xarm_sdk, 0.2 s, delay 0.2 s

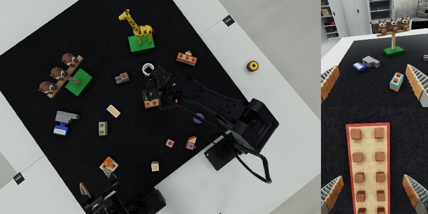R 367 -103 64, 9 27 -96, 90 -44 -3, 84. L 245 281 199, 100 3 -1, 3 -100 -8, 90. Camera 294 -49 833, 5 -3 -100, -57 -82 0
right.set_servo_cartesian([367.0, -102.9, 64.4, -177.9, -16.4, 63.3])
right.set_gripper_position(791)
left.set_servo_cartesian([244.6, 280.8, 199.2, -97.9, -85.2, -80.6])
left.set_gripper_position(850)

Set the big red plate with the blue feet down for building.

right.set_servo_cartesian([363.4, -104.4, 62.4, -177.1, -15.5, 63.2])
right.set_gripper_position(784)
